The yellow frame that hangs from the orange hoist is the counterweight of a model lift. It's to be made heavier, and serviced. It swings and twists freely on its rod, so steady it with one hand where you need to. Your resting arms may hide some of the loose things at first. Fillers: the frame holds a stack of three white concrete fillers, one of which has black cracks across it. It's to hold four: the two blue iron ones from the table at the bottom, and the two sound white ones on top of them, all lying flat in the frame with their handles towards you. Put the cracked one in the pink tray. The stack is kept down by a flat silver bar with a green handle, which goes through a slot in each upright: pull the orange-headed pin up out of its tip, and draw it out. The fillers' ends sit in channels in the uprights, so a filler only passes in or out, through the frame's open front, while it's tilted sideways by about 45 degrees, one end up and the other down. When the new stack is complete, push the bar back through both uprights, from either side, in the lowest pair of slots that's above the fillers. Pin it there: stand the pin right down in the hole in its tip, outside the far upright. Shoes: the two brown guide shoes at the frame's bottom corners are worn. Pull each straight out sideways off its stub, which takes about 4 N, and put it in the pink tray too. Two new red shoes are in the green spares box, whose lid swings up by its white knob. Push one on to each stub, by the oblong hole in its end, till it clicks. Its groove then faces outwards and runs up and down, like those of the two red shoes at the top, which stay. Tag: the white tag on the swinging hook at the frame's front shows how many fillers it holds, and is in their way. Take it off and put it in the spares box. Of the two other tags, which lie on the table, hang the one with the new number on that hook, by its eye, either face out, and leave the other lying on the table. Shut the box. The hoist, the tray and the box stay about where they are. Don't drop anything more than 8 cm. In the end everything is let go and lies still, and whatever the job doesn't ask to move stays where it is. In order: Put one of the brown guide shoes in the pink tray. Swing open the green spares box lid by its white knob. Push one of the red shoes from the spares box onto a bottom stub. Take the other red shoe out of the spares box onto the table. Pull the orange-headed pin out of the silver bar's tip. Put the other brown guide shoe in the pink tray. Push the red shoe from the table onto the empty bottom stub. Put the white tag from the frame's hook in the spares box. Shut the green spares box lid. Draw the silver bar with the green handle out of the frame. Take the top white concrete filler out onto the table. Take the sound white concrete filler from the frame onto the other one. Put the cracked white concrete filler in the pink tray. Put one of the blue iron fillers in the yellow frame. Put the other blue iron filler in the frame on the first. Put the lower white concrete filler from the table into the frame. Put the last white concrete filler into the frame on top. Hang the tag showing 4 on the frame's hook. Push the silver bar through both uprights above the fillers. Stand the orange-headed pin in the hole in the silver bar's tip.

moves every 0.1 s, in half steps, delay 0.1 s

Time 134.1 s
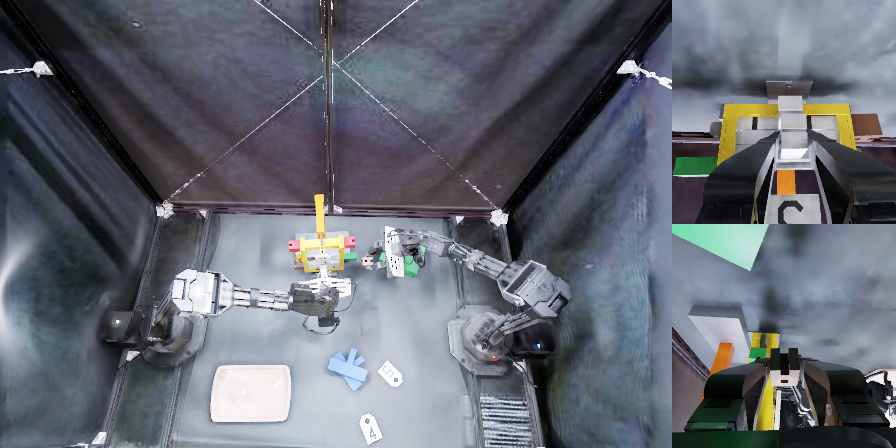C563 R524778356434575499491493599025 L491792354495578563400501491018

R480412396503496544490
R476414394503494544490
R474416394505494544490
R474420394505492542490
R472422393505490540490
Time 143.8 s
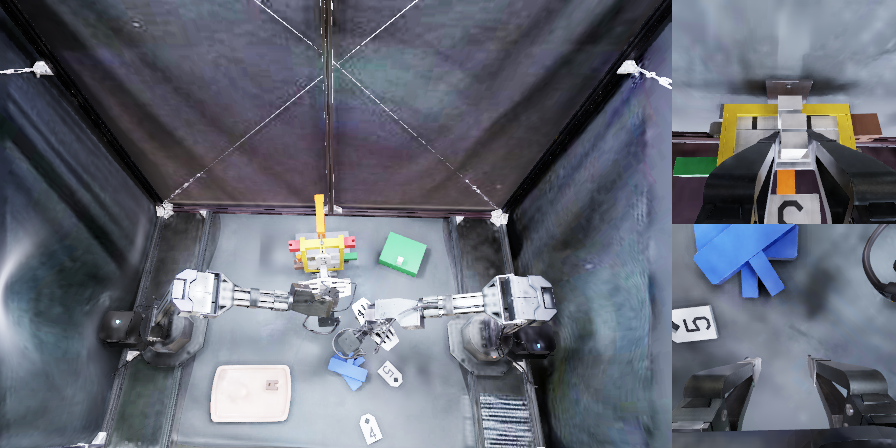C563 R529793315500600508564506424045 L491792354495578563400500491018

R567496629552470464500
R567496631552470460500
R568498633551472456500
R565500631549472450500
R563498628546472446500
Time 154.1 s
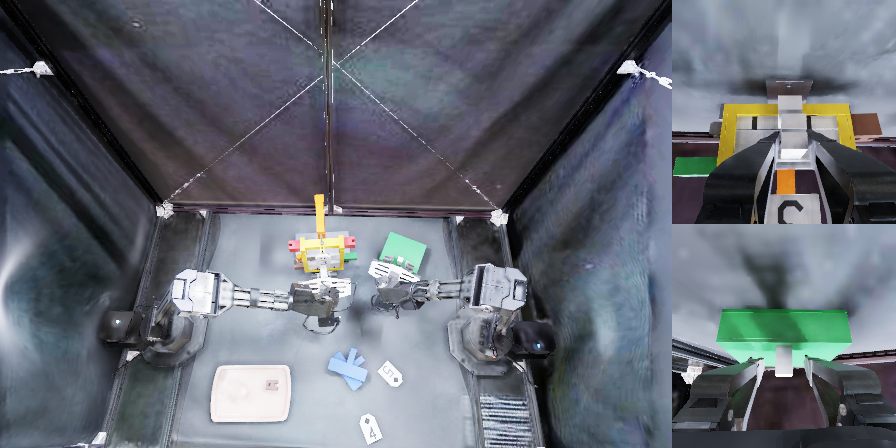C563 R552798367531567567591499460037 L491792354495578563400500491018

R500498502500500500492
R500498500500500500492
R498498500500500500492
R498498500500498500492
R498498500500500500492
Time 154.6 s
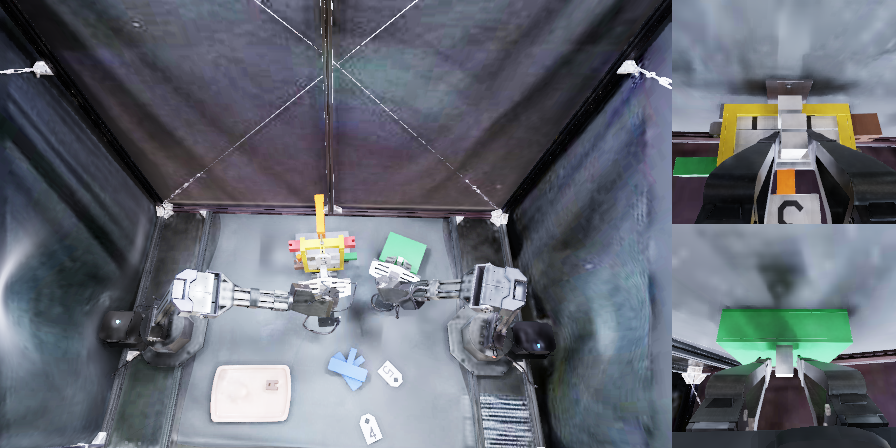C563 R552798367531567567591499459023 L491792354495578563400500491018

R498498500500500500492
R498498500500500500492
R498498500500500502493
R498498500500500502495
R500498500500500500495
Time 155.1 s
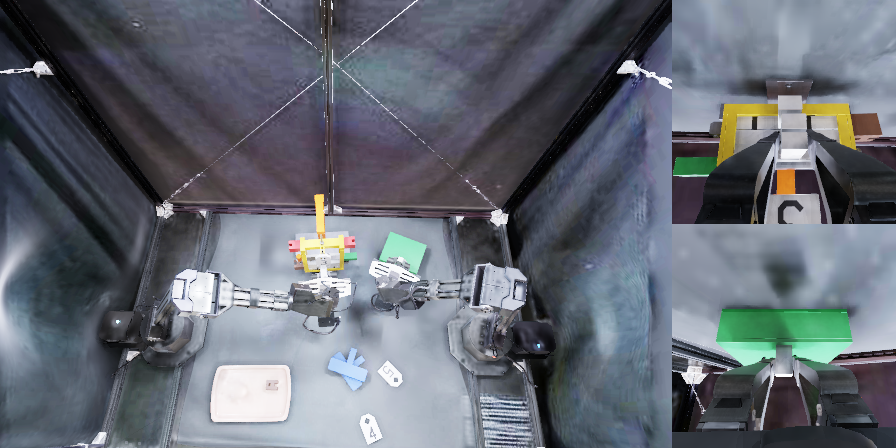C563 R552798367531567567591499459016 L491792354495578563400500491018

R500498500500500500506
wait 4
R496496502
R494492503
R491470509496500504500
R491448513491500505500
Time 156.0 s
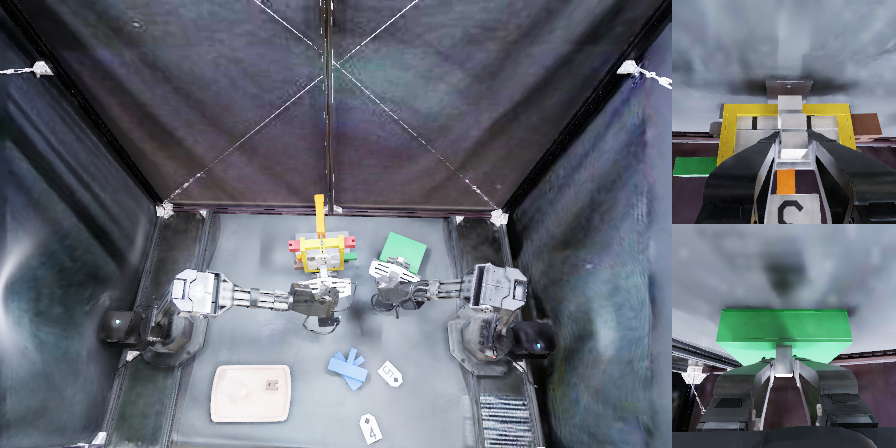C563 R552797367531568567591498459016 L491792354495578563400500491018

R497430527487500510500
R502422536485500514500
R505426544484500516500
R505434546482500516500
R503448540482500516500
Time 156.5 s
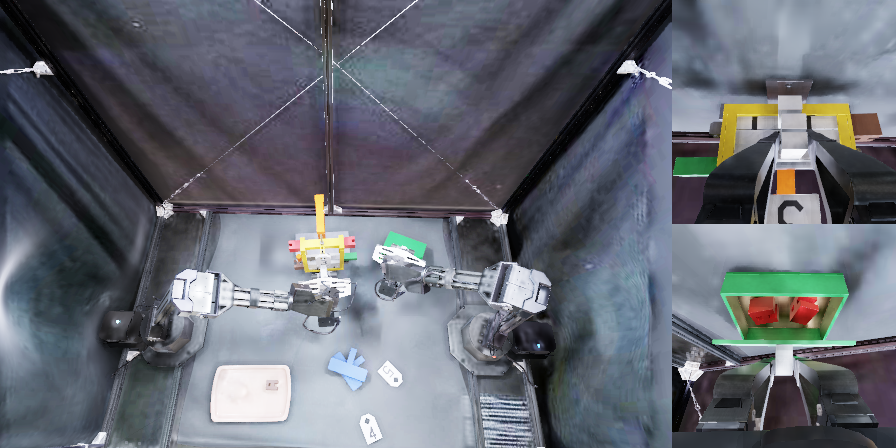C563 R554786373527579555592496461016 L491792354495578563400500491018

R502458536482500518500
R501464530482500516500
R501466528482502516500
R503478526479502512500
R505488524477502511500
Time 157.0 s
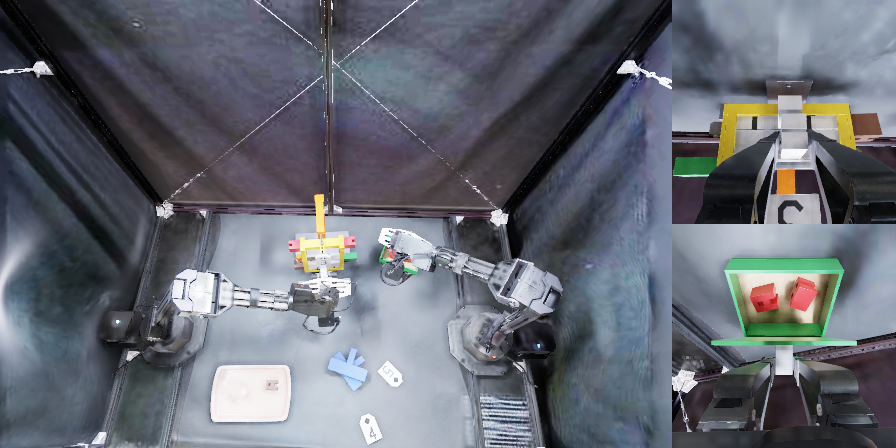C563 R556782378521589541592496461016 L491792354495578563400500491018

R505488524475502511500
R503488526477502511500
R503490526477502513500
R503490526477502513500
R503492526475502513500
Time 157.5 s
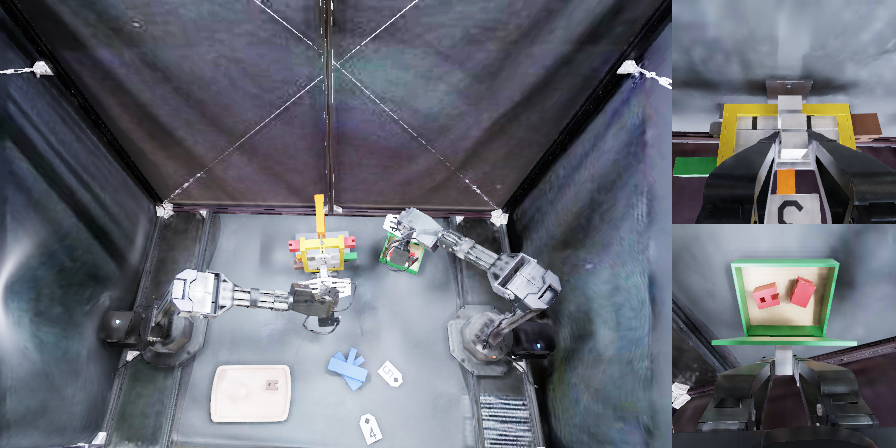C563 R558780382514597522592496462016 L491792354495578563400500491018

R503494526477502513500
R503494526477502513500
R505496526477502513500
R505498526475502513500
R505500526475502513500
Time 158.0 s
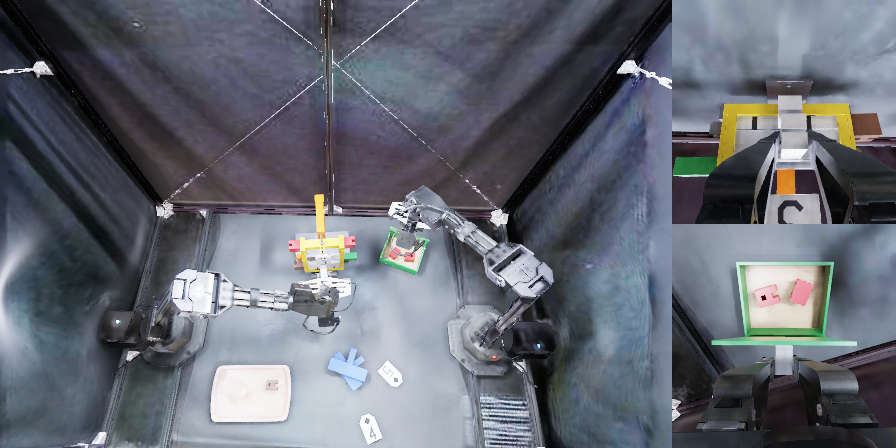C563 R560779387506600503592496462016 L491792354495578563400500491018

R505500528475502513500
R505502526477502513500
R507504525477502513500
R505504526475502513500
R505506526475502511500
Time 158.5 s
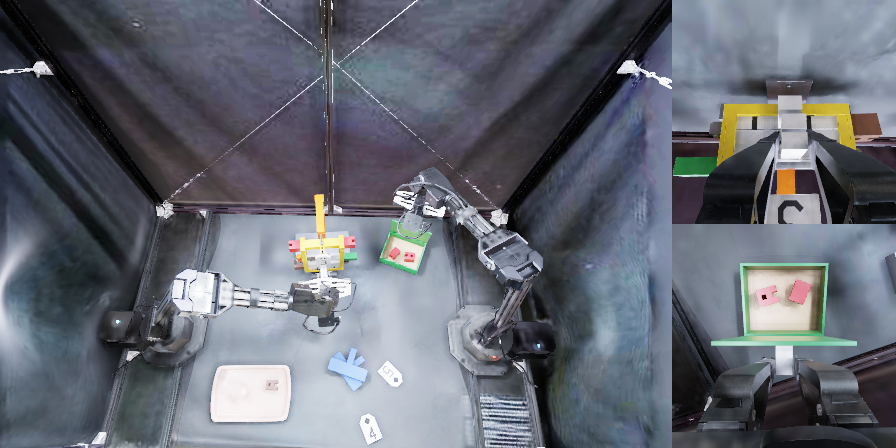C563 R562779391497599485593497462016 L491792354495578563400500491018

R505508524475500511500
R505508524477500511500
R504508522477500513500
R504510520477500513500
R504510518479500510500
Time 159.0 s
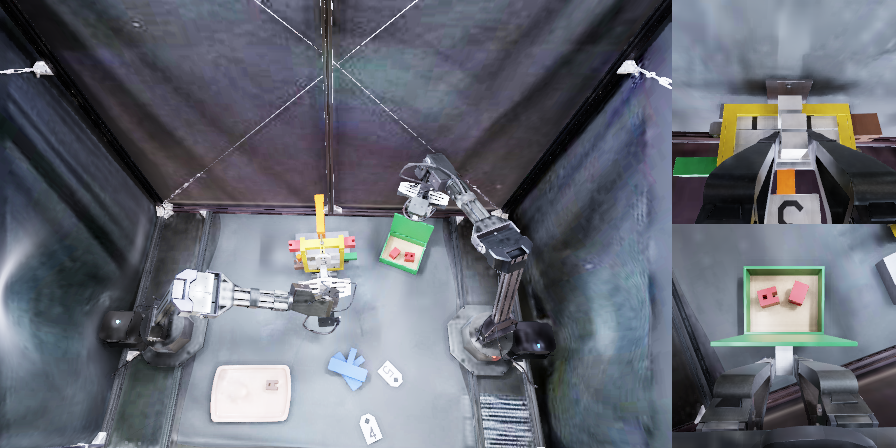C563 R564779396490595469592497462016 L491792354495578563400500491018

R501508512483500508500
R499508510485500508500
R499508510485498508500
R501502506490500503500
R500494498498502500500
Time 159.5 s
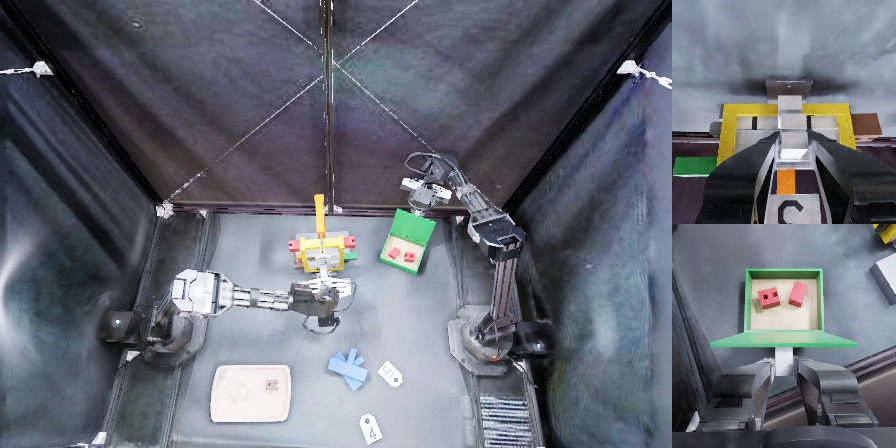C563 R566781399484589457592498461016 L491792354495578563400500491018

R498494496500500500522
R498494496500500500522
R496492498500500500513
R494492499
R494492499
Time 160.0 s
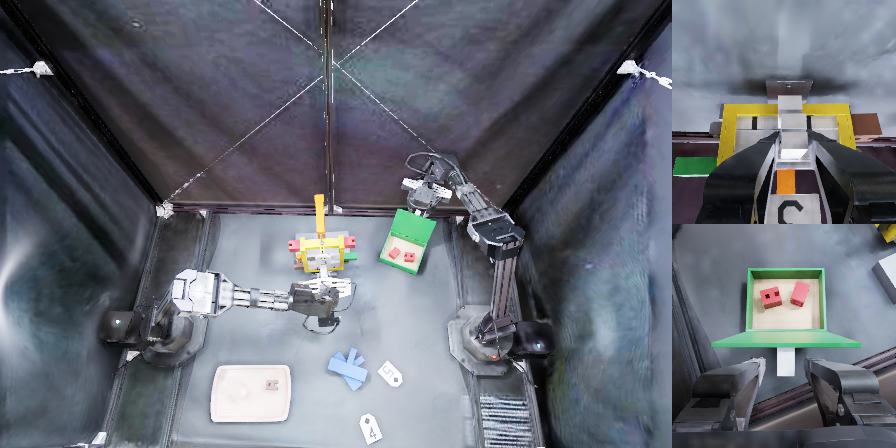C563 R566781399485589457592496461037 L491792354495578563400500491018

R494492499
R494492499
R494492499
R494492499
R492492499
R492492499
R492492501
R494492501
R492492501
R492492501
R494494501
R494494501
R492492501
R492492501
R492492501
R492494501
R492492501
R496494500
R496494500
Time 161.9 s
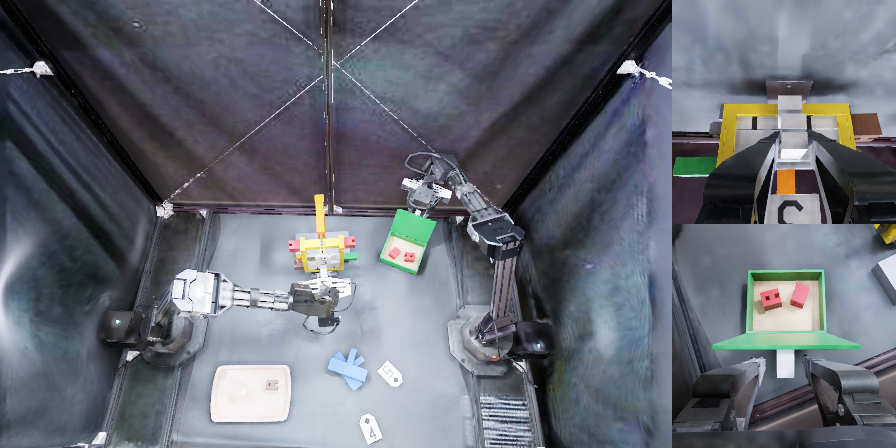C563 R566781398485589457592496461037 L491792354495578563400500491018

R496494500
R496494500
R496494500
R496494500
R496494500
R498496502
R498496502
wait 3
R505476509
R508456519
R505438506504516483500
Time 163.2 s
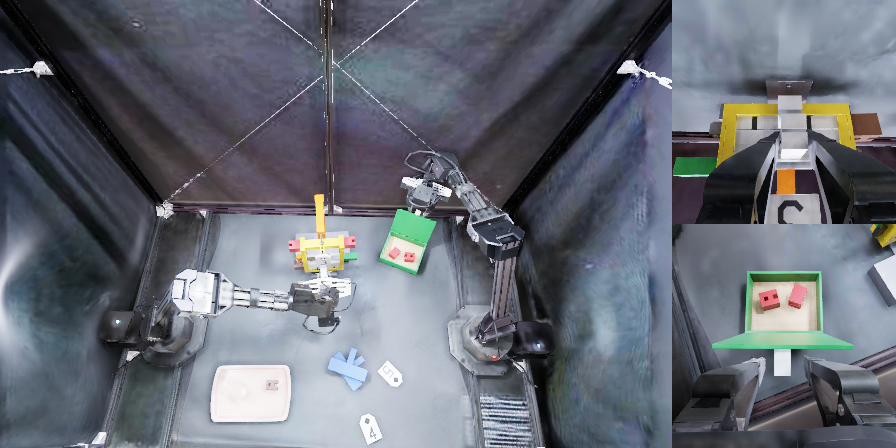C563 R565776400485589458593497462037 L491792354495578563400500491018

R503434488506530467500
R489450459511542452500
R477466436514546446500
R478502430516550444500
R485526435516552446500
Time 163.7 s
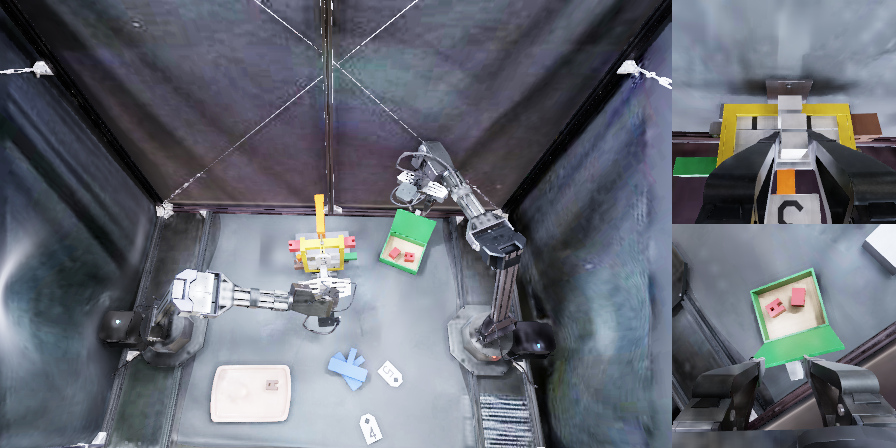C563 R562768393502594465572474436037 L491792354495578563400500491018

R492548447520554447500
R499558452524554449500
R501568458531552450500
R503572459535552454500
R504576461539550457500
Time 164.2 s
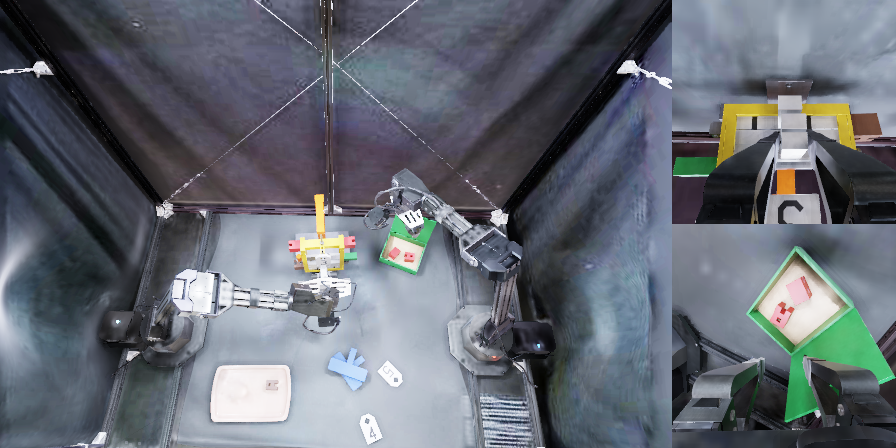C563 R559781380530592477517471406037 L491792354495578563400500491018

R506576463544548461500
R507564469539536469500
R507556475532526476500
R511536487516514484500
R511522495507504491500
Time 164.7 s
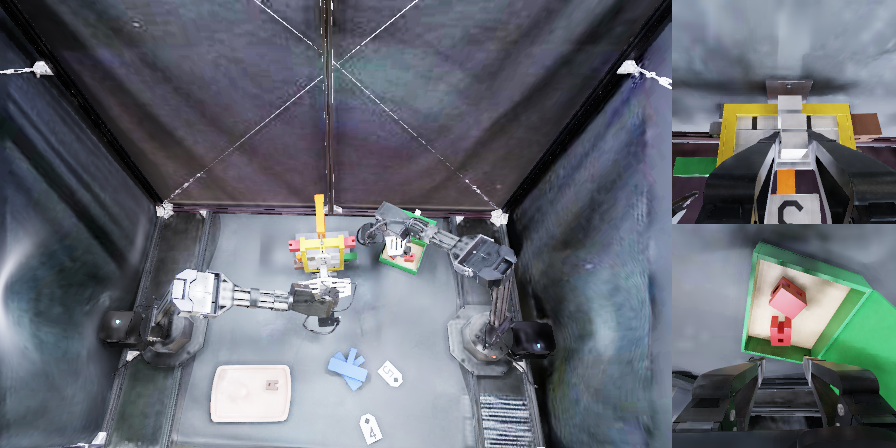C563 R558793374544589491486497401037 L491792354495578563400500491018

R510516499
R508514499
R508512499
R508512499
R508510499
R508512499
R508510499
R508510499
R508510499
R508510499
R508510499
R508510499
R508510499
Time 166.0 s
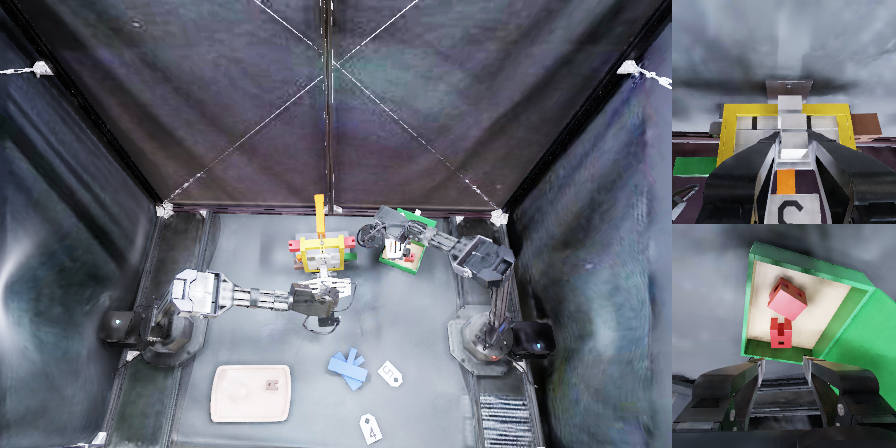C563 R558794374545589492485499401037 L491792354495578563400500491018

R506510499
R504508500
R502504500
R502504500
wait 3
R502520500
R502536500
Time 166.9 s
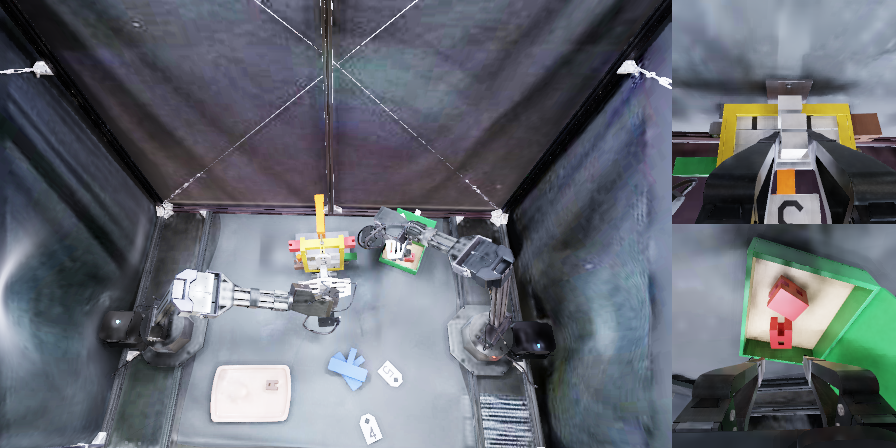C563 R559795374546588492485499401037 L491792354495578563400500491018

R502536500
R500532498
R500528500
R502526500
R500520500
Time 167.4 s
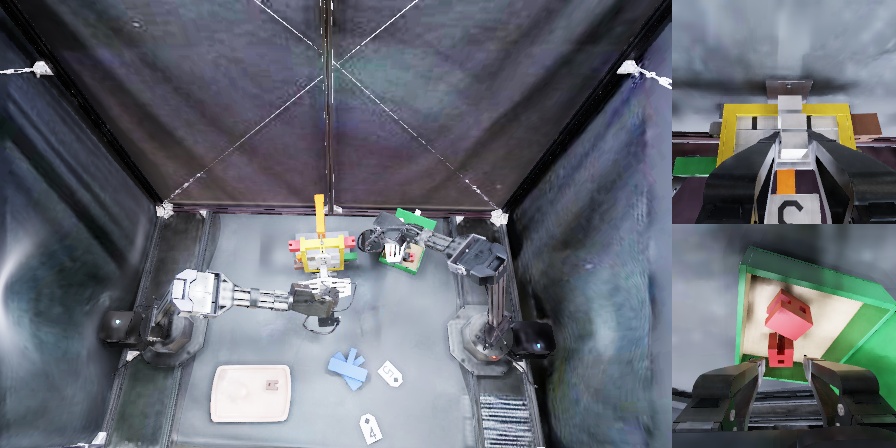C563 R559802373546588492485499401037 L491792354495578563400500491018

R500518500
R500516500
R500518498
R502514498
R500508498
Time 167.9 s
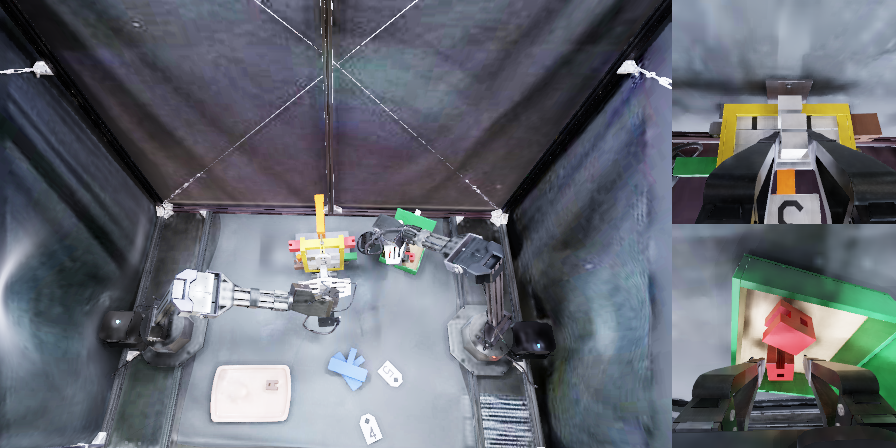C563 R559806373546588492485499401037 L491792354495578563400500491018

R500500500
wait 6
R498500500500500500492
R498500500500500500492
R498500500500500500484
R500500500500500500484
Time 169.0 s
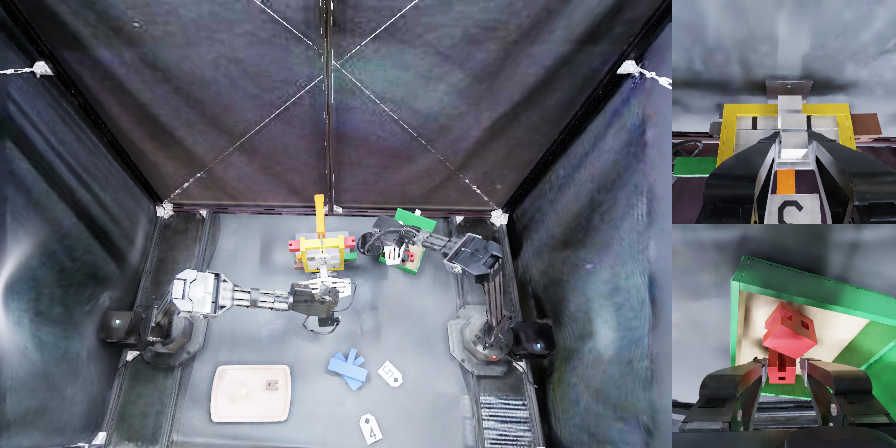C563 R559806373547588492485499401026 L491792354495578563400500491018

R500498500500500500484
R498500500500500500492
R498498500500500500492
R500498502500500500492
hold
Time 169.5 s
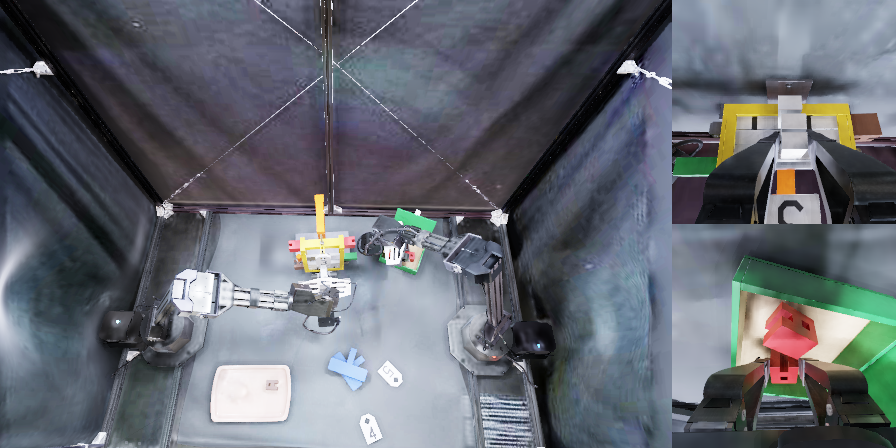C563 R559806373547588492485499401026 L491792354495578563400500491018

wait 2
R498476502
R500454502
R496434502502506504490
R492422503507510507490
R484436500514534513490
R475452497522556518490
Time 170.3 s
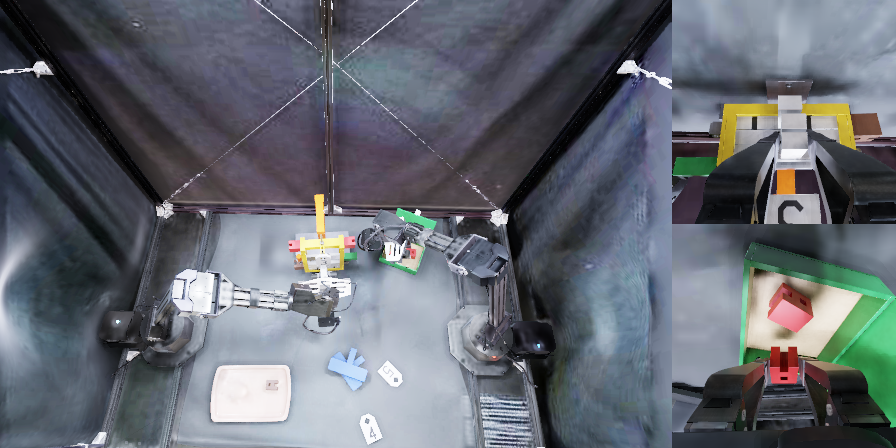C563 R559798373546588490480500402026 L491792354495578563400500491018

R469468495523570522490
R467474496523574522490
R466478498521576522490
R464480498519576522490
R464484498517576522490
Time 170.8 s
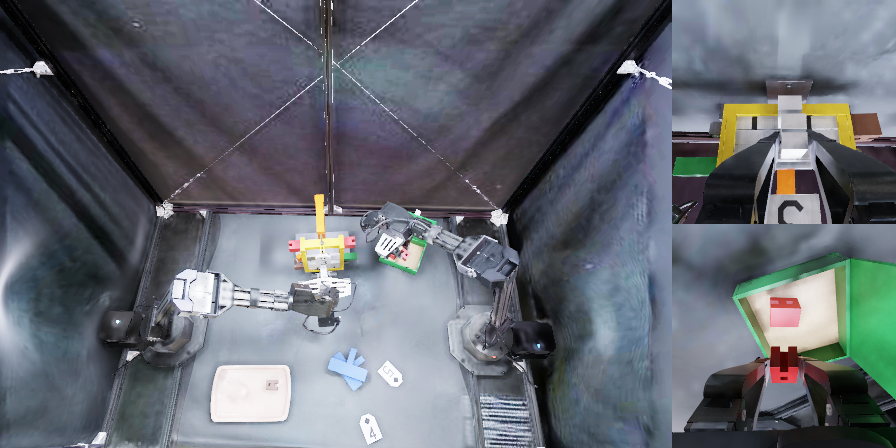C563 R551793371527595484428509431026 L491792354495578563400500491018

R464486498515576522490
R465490496510576521490
R465490496506576519490
R465490496504576520490
R465492496502578520490
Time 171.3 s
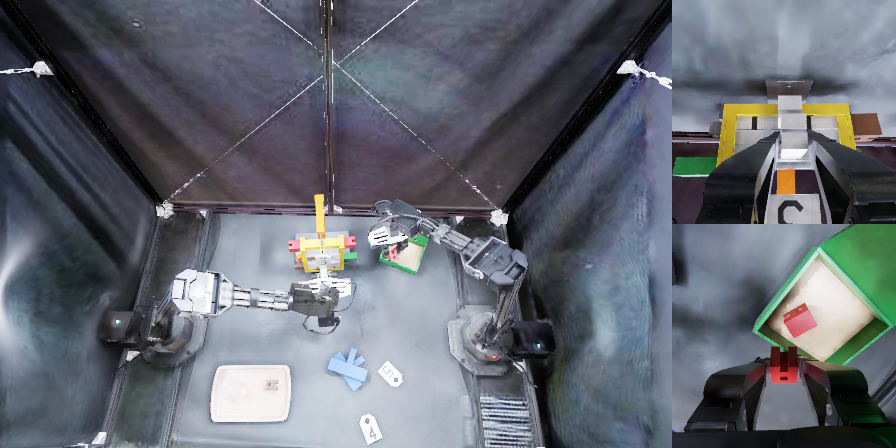C563 R544793370506598482402502479026 L491792354495578563400500491018

R466490498502578520490
R464490498500578518490
R464492500496578519490
R464492500494578519490
R464494502492576517490
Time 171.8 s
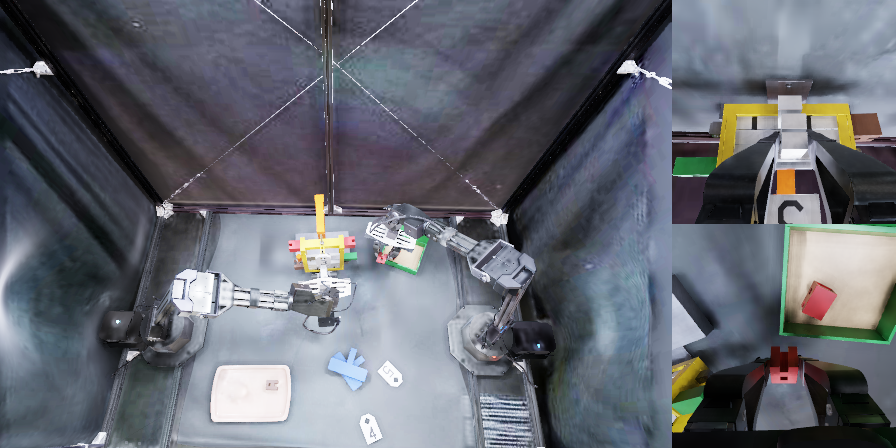C563 R536793369484597484409492540026 L491792354495578563400500491018

R464494502492576517490
R464494502488576517490
R464494500488576517490
R464498498484576518490
R459498497482574518490
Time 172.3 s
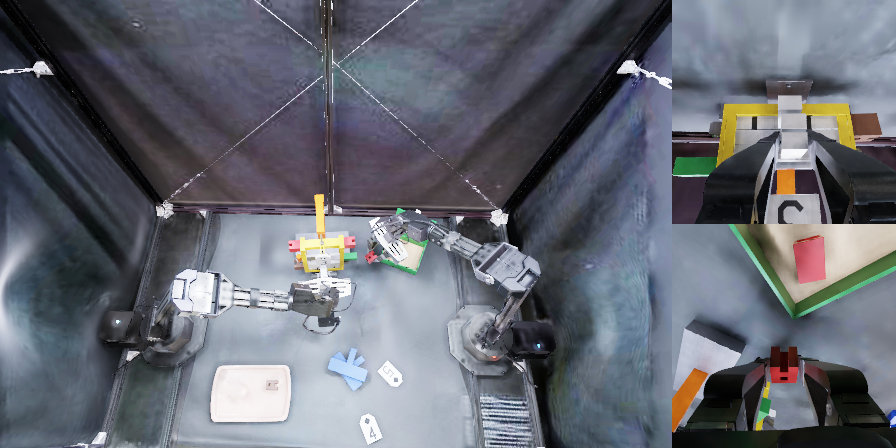C563 R528794369466594491450490586026 L491792354495578563400500491018

R459504497484564516490
R459508497483556514490
R461518494491532509490
R465530494496514504490
R479526494
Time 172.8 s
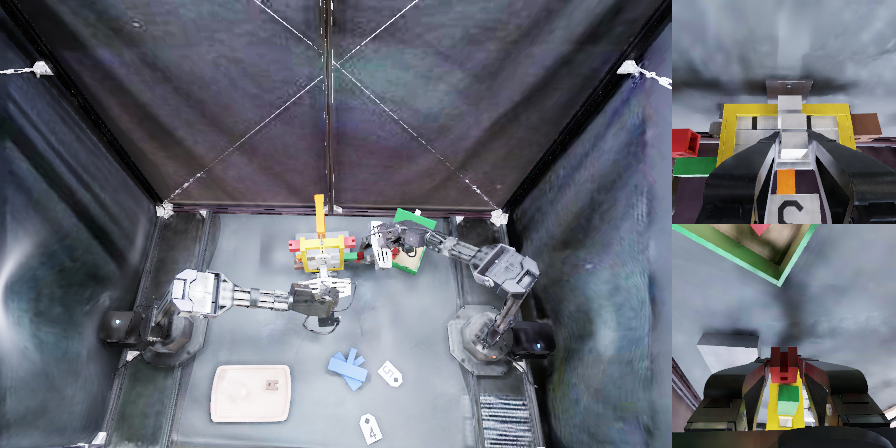C563 R520795369454589498489497599026 L491792354495578563400500491018

R492514497
R498506500
R500504500
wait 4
R500504500
R500504500
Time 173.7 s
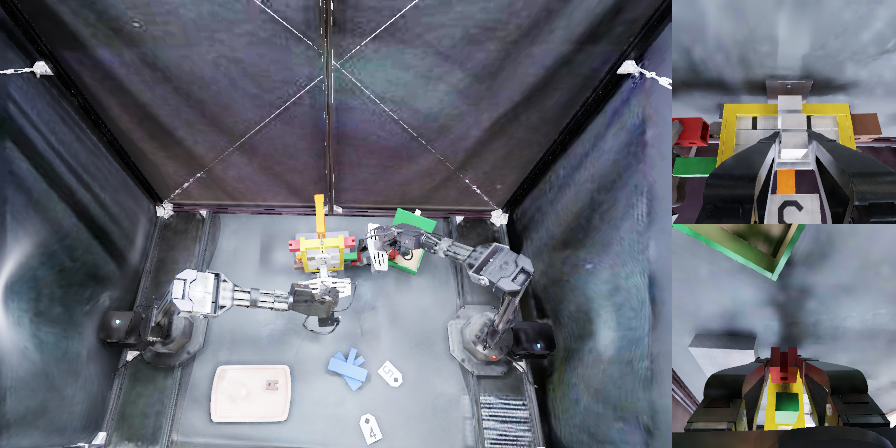C563 R518798368454589498490497599026 L491792354495578563400500491018

R502504498
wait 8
R500502500498498498490
hold
R492500497498496500490
R484496500500496504490
R478496501
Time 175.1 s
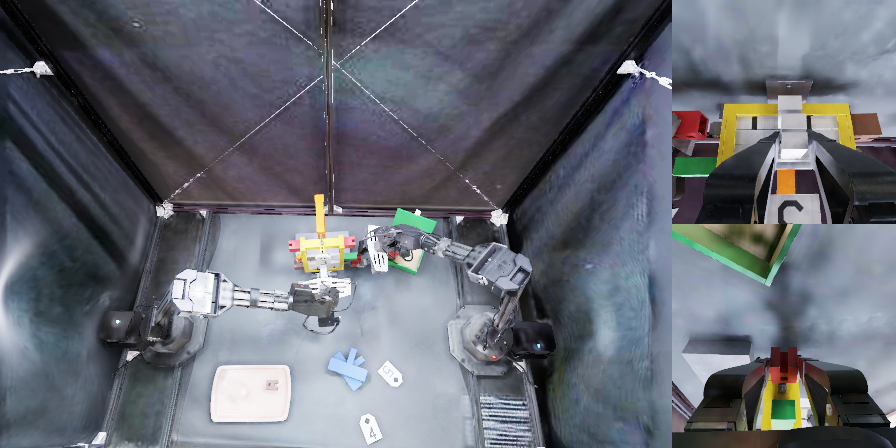C563 R518799367455589496490499599026 L491792354495578563400500491018

R476496505502498502490
R470494505
R470494503
R472494503
R472494501
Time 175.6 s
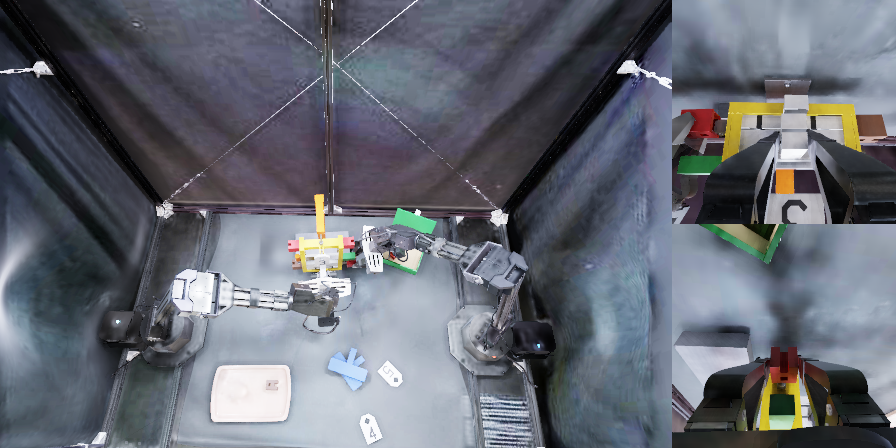C563 R514799367455589496490499599026 L490792354494577563400500491018

R472494499 L504502498
R469494495 L506502495
R469494489 L505500493
R475496489 L507502495
R481496492500498502490 L503502494
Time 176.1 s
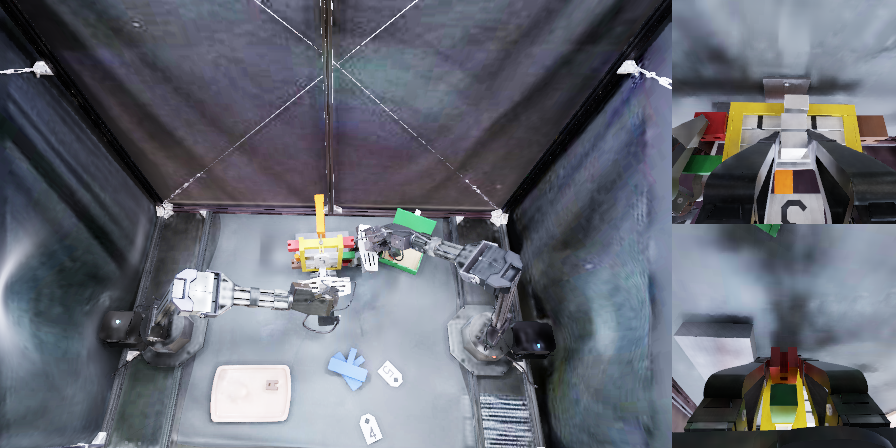C563 R510799367454589496490499599026 L490792354494578563400500491018

R490496497
R490496497
R490496497
R490496497
R490496497
R490498497
R492496497
R492496497
R492496497500498502521
R492496497500498502521
